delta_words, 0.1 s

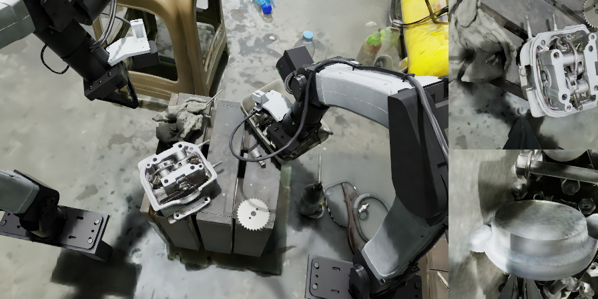R 118 690 351, -20 98 -1, 72 15 67, 6. L -172 535 366, 44 89 -13, 31 -29 -91, 0. Camera 720, -1 89 45, 100 1 0

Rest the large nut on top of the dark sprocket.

R right 6 up 27 near 1 tipaway 0 close 6 L right 0
